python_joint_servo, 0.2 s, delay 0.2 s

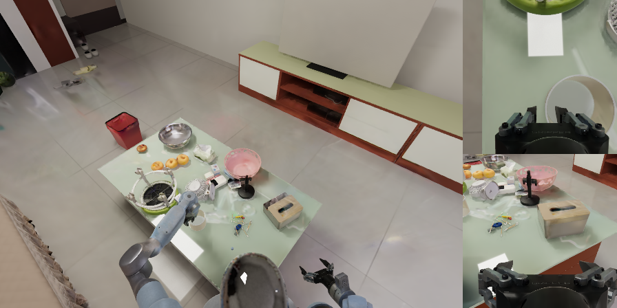R joints -113 76 71 136 20 -32 -38, 295 -323 219, 77 24 -59, 28 -96 -2, 103. L joints 1 -57 36 -65 -141 16 -79, 599 266 74, 13 11 -99, 70 -72 1, 30. Camera -103 45 1387, 69 -3 -73, -5 -100 -1
right.servo_j([-1.979, 1.329, 1.246, 2.369, 0.346, -0.554, -0.666])
right.gripper.move(0.103)
left.servo_j([0.019, -0.994, 0.624, -1.128, -2.459, 0.276, -1.375])
left.gripper.move(0.030)

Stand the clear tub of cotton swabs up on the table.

left.servo_j([-0.021, -0.981, 0.709, -1.124, -2.506, 0.260, -1.342])
left.gripper.move(0.000)
